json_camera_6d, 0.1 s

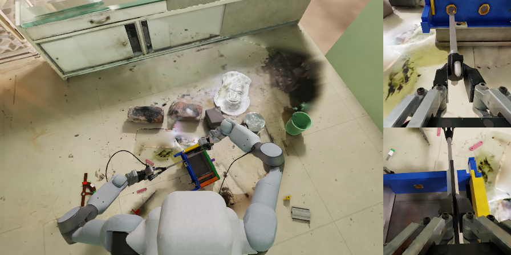R 23 159 1372, -65 56 52, -43 -83 36, 5. L -189 278 1398, 78 -13 61, 42 83 -36, 19. Camera 1509, 2 -41 -91
{"right": {"position": [0.023, 0.159, 1.372], "rotation": [-0.629, -0.012, -0.777, -0.426, -0.831, 0.358], "gripper": 0.005}, "left": {"position": [-0.189, 0.278, 1.398], "rotation": [0.456, -0.540, -0.707, 0.422, 0.831, -0.363], "gripper": 0.019}}

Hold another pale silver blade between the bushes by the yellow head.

{"right": {"position": [0.023, 0.163, 1.379], "rotation": [-0.629, -0.015, -0.777, -0.423, -0.832, 0.359], "gripper": 0.000}, "left": {"position": [-0.188, 0.278, 1.398], "rotation": [0.457, -0.539, -0.708, 0.421, 0.832, -0.361], "gripper": 0.000}}
